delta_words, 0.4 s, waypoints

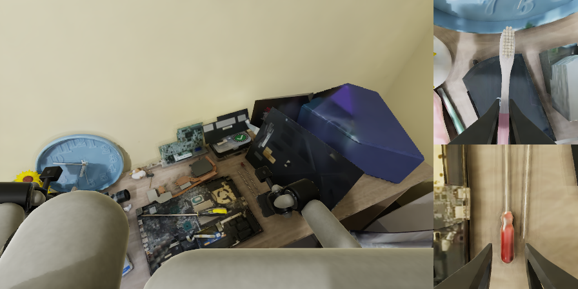R 164 664 366, -16 90 40, 92 -1 40, 31. L -468 616 326, -5 91 41, 99 0 12, 10. Base. Camera 703, 0 72 70, 100 0 0

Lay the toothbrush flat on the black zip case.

R right 2 down 11 tipleft 1 close 1 L right 6 down 14 away 2 tipaway 0 close 10 B500500500
